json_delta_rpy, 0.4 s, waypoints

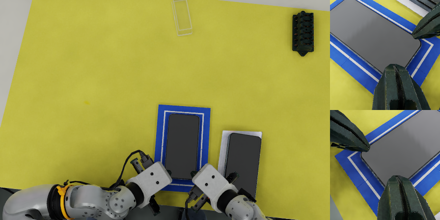R 190 -88 35, 47 60 -65, 78 -63 -1, 0. L 188 -26 37, 45 -61 -65, -80 -60 0, 0. Camera 144 -25 976, 20 1 -98, 7 -100 0

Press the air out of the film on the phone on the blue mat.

{"right": {"position": {"x": 0.0, "y": 0.3, "z": -2.8}, "rotation": {"roll": -1.4, "pitch": 1.2, "yaw": -0.1}}, "left": {"position": {"x": 0.6, "y": 1.0, "z": -3.8}, "rotation": {"roll": 0.1, "pitch": -0.2, "yaw": 0.4}, "grip": 0.01}}
